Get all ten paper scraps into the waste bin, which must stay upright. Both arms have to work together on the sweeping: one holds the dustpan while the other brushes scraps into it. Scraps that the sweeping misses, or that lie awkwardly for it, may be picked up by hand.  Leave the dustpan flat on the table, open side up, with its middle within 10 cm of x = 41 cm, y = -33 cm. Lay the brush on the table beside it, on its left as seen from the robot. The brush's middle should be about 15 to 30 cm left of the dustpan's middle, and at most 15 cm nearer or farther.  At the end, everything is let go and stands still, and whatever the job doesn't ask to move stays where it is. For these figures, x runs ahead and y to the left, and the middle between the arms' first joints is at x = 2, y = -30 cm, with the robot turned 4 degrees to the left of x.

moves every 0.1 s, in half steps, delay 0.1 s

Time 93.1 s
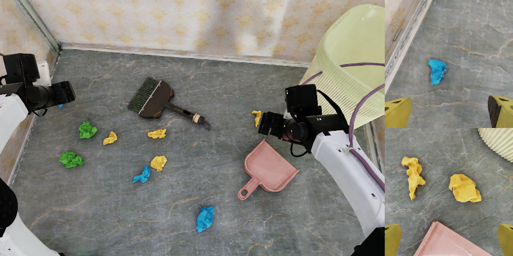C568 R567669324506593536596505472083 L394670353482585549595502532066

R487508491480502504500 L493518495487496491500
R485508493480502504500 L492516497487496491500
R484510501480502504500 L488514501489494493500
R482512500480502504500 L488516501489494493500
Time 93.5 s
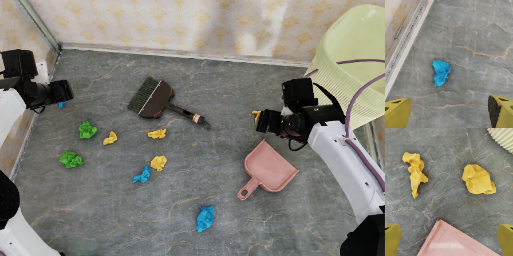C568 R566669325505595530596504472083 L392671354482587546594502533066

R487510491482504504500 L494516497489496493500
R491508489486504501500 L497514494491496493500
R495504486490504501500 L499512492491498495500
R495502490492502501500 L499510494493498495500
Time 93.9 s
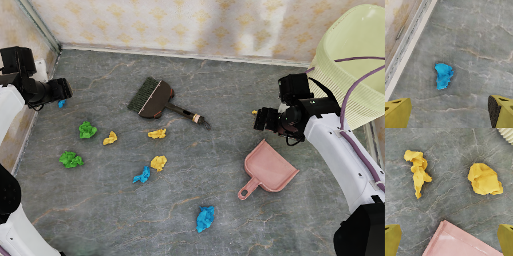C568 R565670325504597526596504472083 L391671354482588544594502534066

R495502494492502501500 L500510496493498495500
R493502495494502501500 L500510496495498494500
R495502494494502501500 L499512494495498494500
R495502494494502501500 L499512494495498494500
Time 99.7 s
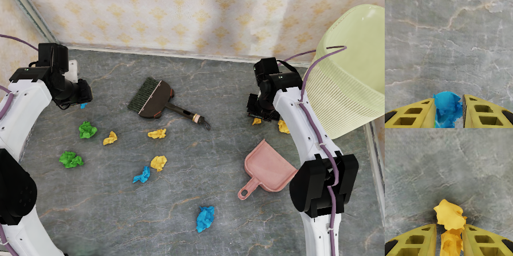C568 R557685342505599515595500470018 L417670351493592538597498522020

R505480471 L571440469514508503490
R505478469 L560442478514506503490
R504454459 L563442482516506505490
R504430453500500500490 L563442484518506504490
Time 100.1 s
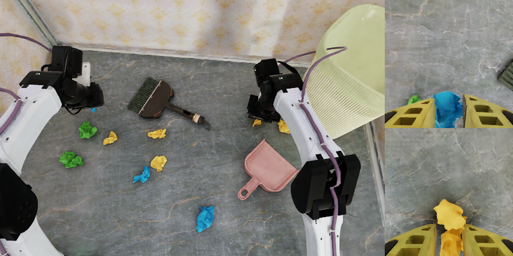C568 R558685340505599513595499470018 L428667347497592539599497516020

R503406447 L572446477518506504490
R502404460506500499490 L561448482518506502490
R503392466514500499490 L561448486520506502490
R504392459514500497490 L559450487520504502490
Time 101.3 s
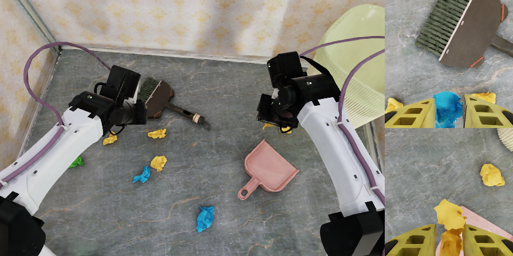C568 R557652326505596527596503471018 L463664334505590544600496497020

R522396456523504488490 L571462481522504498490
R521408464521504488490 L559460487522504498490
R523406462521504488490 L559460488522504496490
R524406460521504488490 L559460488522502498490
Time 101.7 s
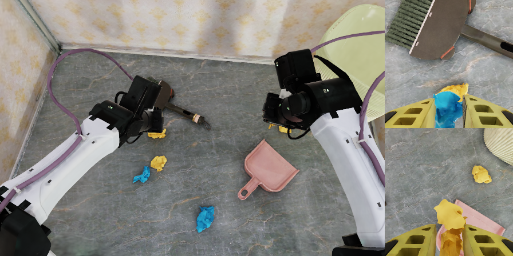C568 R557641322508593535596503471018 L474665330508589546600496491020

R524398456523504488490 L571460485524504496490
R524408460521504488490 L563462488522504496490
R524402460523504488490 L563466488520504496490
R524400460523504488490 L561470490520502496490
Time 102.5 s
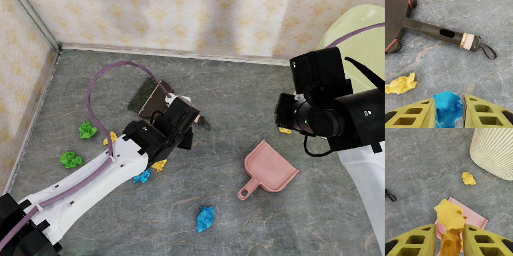C568 R558621314512587548596501473018 L495664321514585550598496479020

R531374461531506489490 L582478496520504496490
R529392463529504489490 L574476497520504496490
R539392466531504489490 L574476497520504494490
R552392475531504487490 L574476497520502494490
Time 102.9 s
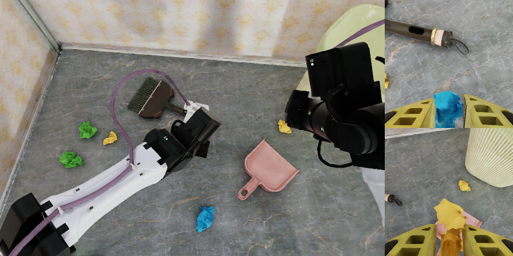C568 R559609311514582556596502472018 L507665317517584551596496473020

R559380483535504487490 L586476494520504494490
R553394483533504487490 L572476497518502494490
R572414497531504487490 L574476495518504494490
R583432512529504487490 L574476495518502494490
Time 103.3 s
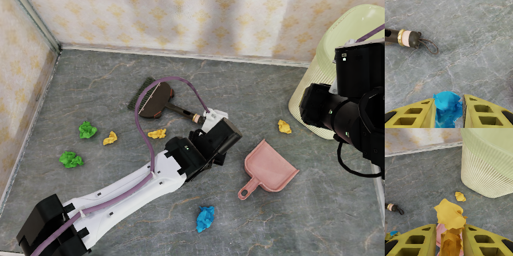C568 R564599310516576563596502473018 L518666314521582553595496468020

R595434531533504487490 L586476492518504494490
R569442530531500491490 L572478491516504495490
R558454539529494491490 L569480490516504495490
R557460547530492493490 L569480490516502495490
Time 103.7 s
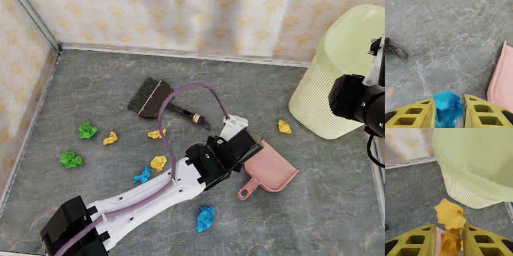C568 R576596315522571567595500469018 L530666310525581554592496462020

R565464554530494493490 L579480491516504495490
R554462545528494493490 L569482488514504497490
R542464546526494494490 L557484487514502497490
R534474545524494494490 L543486492512500499490
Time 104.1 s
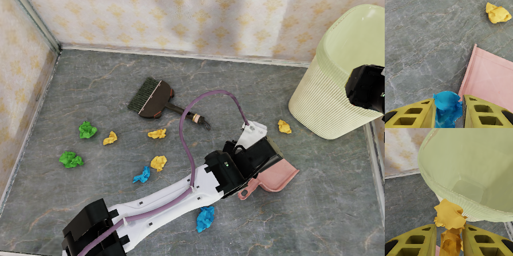C568 R585596321522566572595501469018 L542666307530578555590495457020

R536482545520494494490 L538486495512500501490
R534490543516496495490 L534486495510500501490
R530486539516496495490 L525488492510500501490
R523484532516496495490 L520488494508498503490
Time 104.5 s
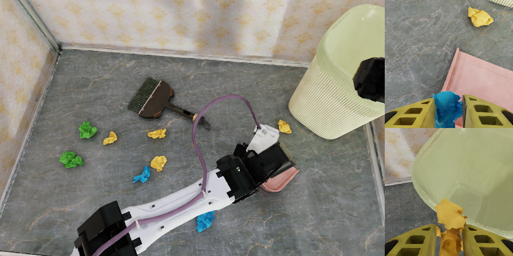C568 R590597325522564573595502470018 L548666306533576556589495455020

R523478528518496494490 L516490495508498503490
R522478526516498495490 L516488497508498501490
R522482526516498495490 L512490495508498503490
R522484526514498495490 L514490495508498503490
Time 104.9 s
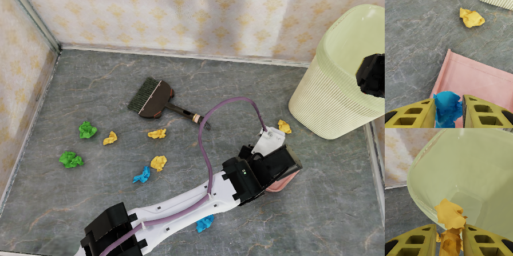C568 R592597328522563575596502470018 L551666305534576556588495454020

R520482522514498495490 L512490497508498503490
R518480516514498495490 L506490497508498503490
R513478515514498495490 L500490500508496503490
R511476513514498495490 L498488502508496503490
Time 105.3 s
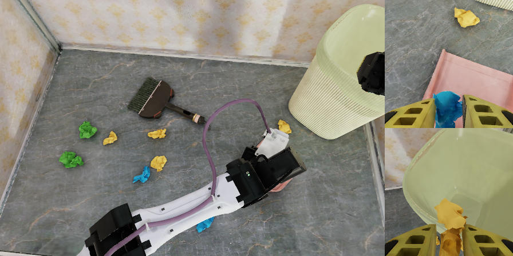C568 R593598329521562575596502471018 L553667305534576556588495453020

R511478511512498495490 L498488502508496503490
R511480511512500495490 L500488502508496501490
R513480511512500495490 L500488502508496501490
R513478509512500495490 L500488502508496501490
R513480509512500495490 L500488502508496501490
R513478509512500495490 L500488502508496501490
R513478511512500495490 L500490500506498501490
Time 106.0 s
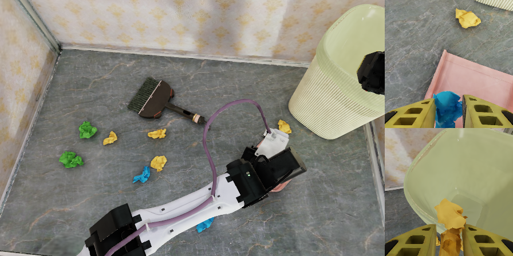C568 R593598329521562575596502471018 L553666305533575557588497453020

R513480509512500495490 L500490500
R513478509512500495490 L500492502
R513478509512500495490 L500492504
R513478509512500495490 L500492502
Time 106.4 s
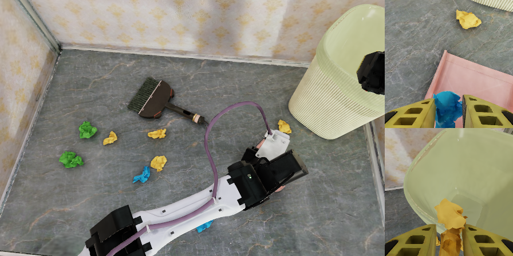C568 R593598329521562575596502471018 L553666305532575558589498454020

R513478509512500495490 L500492502
R513478509512500495490 L500492502
R511480509512500495490 L500492502
R507484505510500497490 L500492502
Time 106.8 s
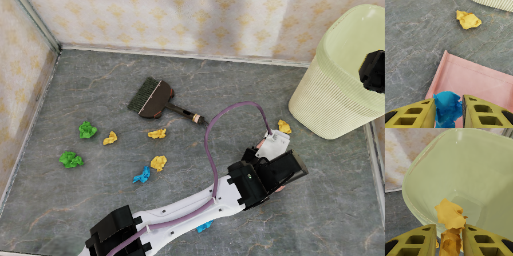C568 R594597330522561576596502471018 L553666305532575558589498454020

R502484502508498497490 L500492502
R500482498506500497490 L500494502
R500480496506500497490 L502494502
R500482496506500499490 L500494502
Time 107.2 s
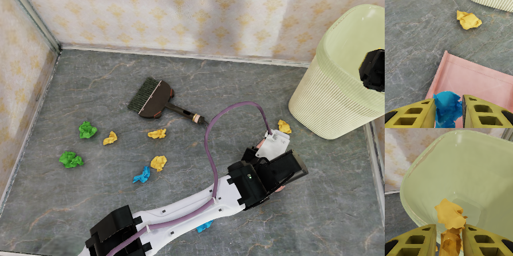C568 R595598331522560577596501471018 L553666305532575558589498454020

R500482496506500499490 L500494502
R498482496506500499490
R500482496506500499490
R515474511508500499490 L522500494502502500490
R533466527510500499490 L541506486502504500490
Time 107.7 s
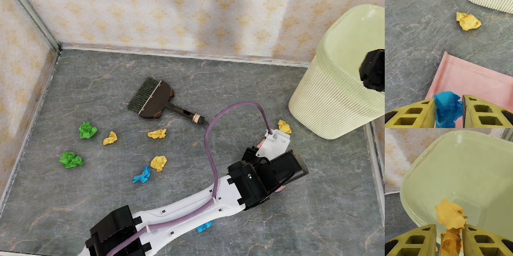C568 R595597331522560577596501471018 L553665305533574559589498454020

R552470545512500497490 L545528486500506502490
R561484555512498497490 L533560483497506508490
R553498549510496497490 L513574489495504514490
R545506550512494497490 L506580497495502514490
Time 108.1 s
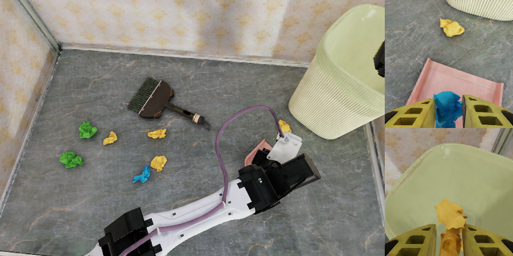C568 R605598338524558578595502469018 L561668303535573559587497452020

R539506551514494497490 L504576502495500513490
R530500543516494497490 L504564502497500510490
R524506538514496497490 L502556502497500510490
R513508527510496497490 L498538500497500508490
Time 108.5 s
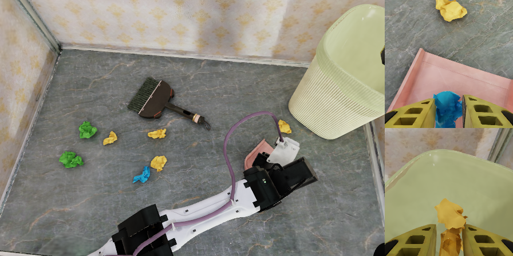C568 R611600344524554581595502470018 L562678304531576557588500452020

R504504520506496497490 L496524498499500506490
R499498514 L494516497
R501496510 L494514497
R501496508504498500540 L494514497498500504516
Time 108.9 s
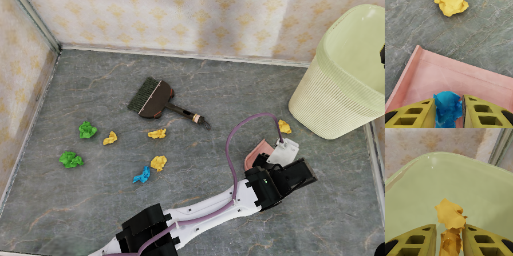C568 R612601345523553582596502471018 L562679304531576557588501452020

R501496508504500500540 L496514496498500504516
R501498508504500500538 L496514496498500504514
R501498508502500500510 L496514496
R501500506502500500505 L496514496
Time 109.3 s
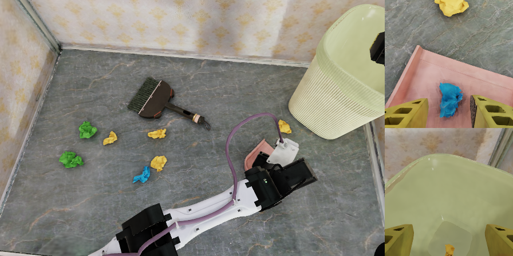C568 R612601345523552582596502471064 L562679304531576558588501452034

R501500506 L496514496
R501500506 L496514496
R501500506 L496512496
R484492483 L489486495
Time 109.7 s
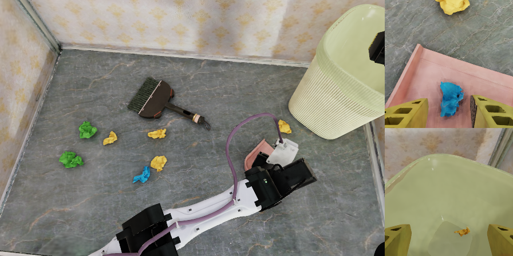C568 R612601346523552582596502471064 L561680304530576557588502452034

R468486461 L483460494
R454476436500498500500 L462446505498500502500
R442440419508498499500 L446432519496500500500
R437414409514498497500 L431416533
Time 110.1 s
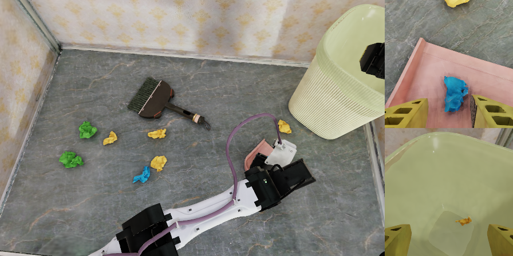C568 R608605340521557580596502473064 L558681303527579556587505452034

R453428426512500497500 L447416531
R459446429506504499500 L443420539497502494500
R461468427 L443432537493504495500
R452480416496506502500 L433442536492506497500
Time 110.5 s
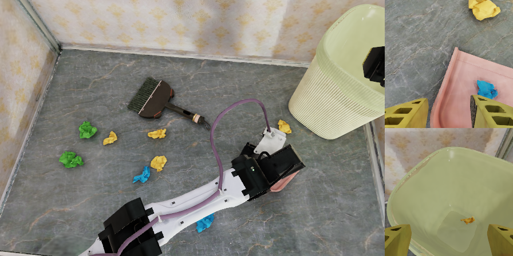C568 R600596331520552583597502476064 L549672310525578557589505454034

R461478425498506502500 L446450525492506497500
R465468421500506500500 L444446525491506495500
R464470417500506500500 L442444525491508495500
R455478408496506500500 L430444529489508495500
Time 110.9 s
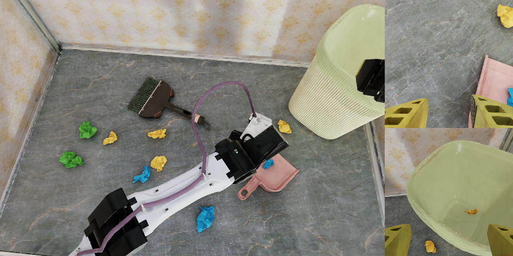C568 R593593322519552583597501477064 L540669316523581555589506455034

R465480423498506502500 L446446521493508495500
R465490423498506502500 L440450526493506495500
R463506421496506500500 L438456524491508495500
R452518414492504501500 L428462529490508497500
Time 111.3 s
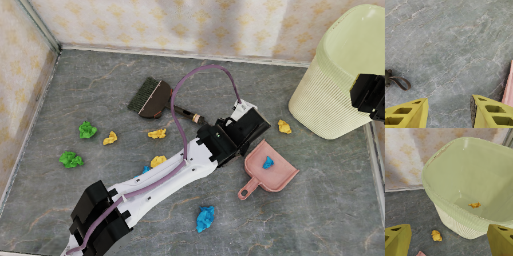C568 R586592313517553583598502479064 L530666323521582553590505456034

R467508429496506500500 L446462519491508495500
R481526448496506500500 L440464524493508495506
R489550465496506500500 L438468522493508495506
R484574475494502501500 L428470527491508495500
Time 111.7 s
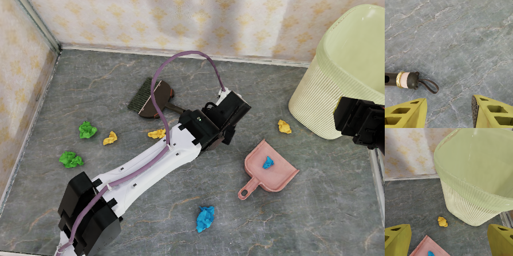C568 R580598305515557581598500481064 L520666330519584550590505456040

R487542487 L449468517493508493500
R494528503508502501500 L444472521495508492505
R499526514512502503500 L444478519493510493505
R500544520510502503500 L434482526493510493500
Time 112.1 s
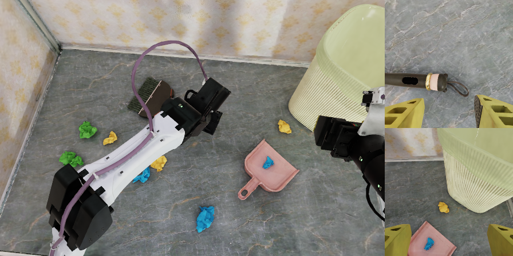C568 R578611304514562577599499483064 L509667336517586548590506457044

R499530516510500503500 L453476518495510492500
R498526522512498503500 L448480523495508492506
R499530530512496503500 L448486521495508492506
R499550534508494503500 L440492526495510492500
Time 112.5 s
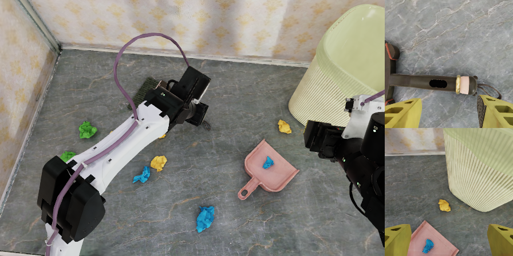C568 R577621307513563577599500484064 L500668342517587546590505457049

R499536528506496501500 L455492516495510492500
R497542532506494501500 L459494516495508492500
R497548536506494501500 L467496513495508492500
R498564538504492502500 L465500515495508492500
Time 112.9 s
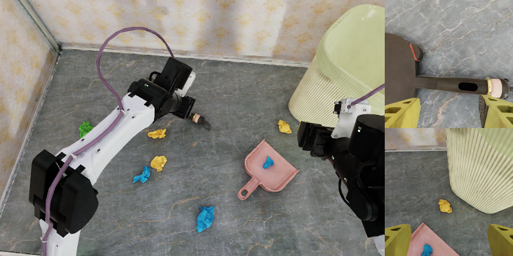C568 R578631311511563577599500485064 L490669347516588545591506458049

R497548532504494502500 L479500508495510492500
R497546532504494502500 L481502508495508492506
R497544536506492501500 L487504507493508493506
R500562540504492500500 L490506505493508493500
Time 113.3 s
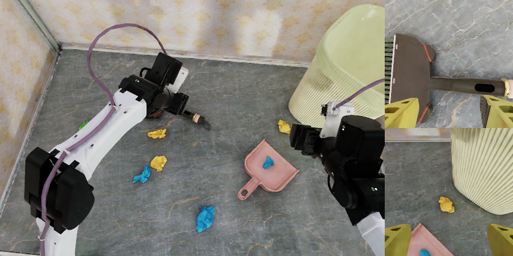C568 R578641315509565576599501488064 L486669350516588545590506457055

R499552530504494500500 L494506503493508493500
R497550530504494500500 L498506498493508493500
R495546535506492501500 L504504496495508492500
R498556538506492501500 L508502495495506492500
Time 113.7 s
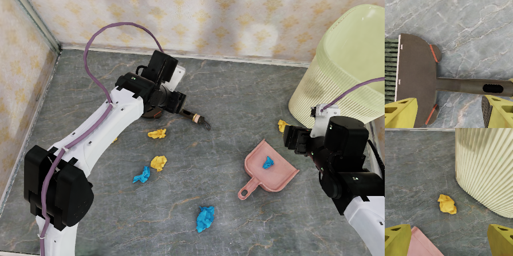C568 R578652319507566575600501491064 L484669351516588544590505457055

R499552528502494502500 L508500495495506492500
R498542524504494502500 L508500495495506490500
R496526526506494501500 L508502495495506490500
R498526524506496499500 L508502495495506492500
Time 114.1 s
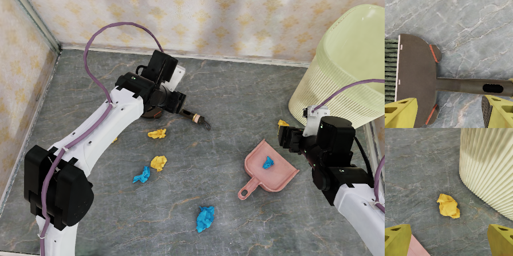C568 R578662323504567574600501493064 L484669350516588544590505456055

R498526518 L506502495495506492500
R497524514502496500500 L506502495495506492500
R497514510 L506502495495506492500
R499512508 L506502495495506492500
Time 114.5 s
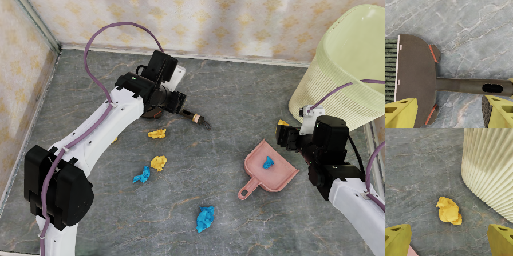C568 R578666325503567574600501494064 L484669350516588544590505456055

R499512508 L506502495495506492500
R499516508 L506502497497504492500
R499520506 L504500498497502494500
R499518506
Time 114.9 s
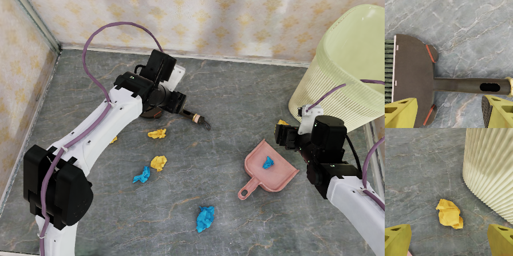C568 R578668327503567574600501495064 L485669350519589542589502455055

R498512504
R498508502
hold
R498504500
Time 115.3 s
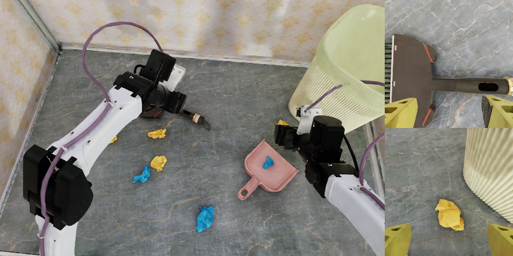C568 R578669327503567575600501495064 L485669350520589542589501454055

R500506498
R498506498
R498506498
R500506498
R500506498
R500506498
R498506498
R498506498
R498506498
R498506496
R498506496
R500504498
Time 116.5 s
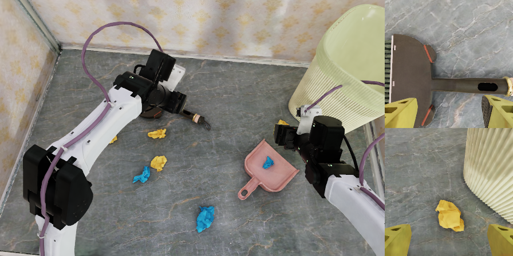C568 R578669327503567575600501495064 L485669350520589542589501454055

hold
hold
R501516506496498500500 L507506509502500500484
R501530512494498501500 L514514521502500500484
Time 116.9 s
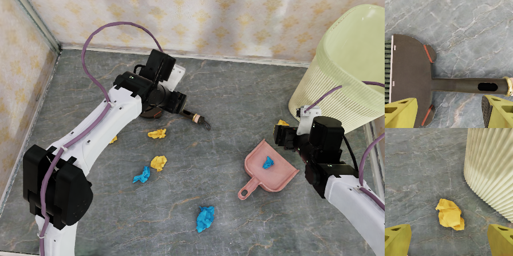C568 R578670327503567574600501495064 L485669350520589542589501454049

R500544520490498501500 L526522538506502497465
R501544532490498501500 L537528555508502497473
R500528548492500501500 L539534555508502497473
R501516556494500501500 L539534553508502497486
